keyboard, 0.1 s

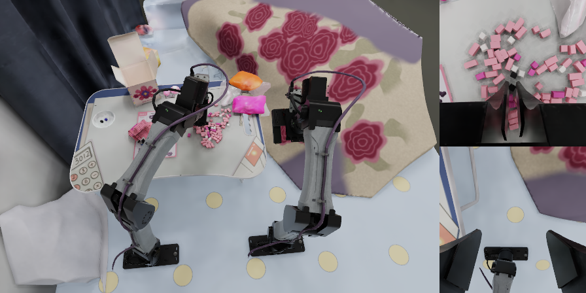R 215 675 410, -5 89 45, 100 2 6, 87. L -78 683 509, 12 69 72, 99 -1 -16, 10. Camera 702, -1 87 50, 100 2 0

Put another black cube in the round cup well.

L> x5
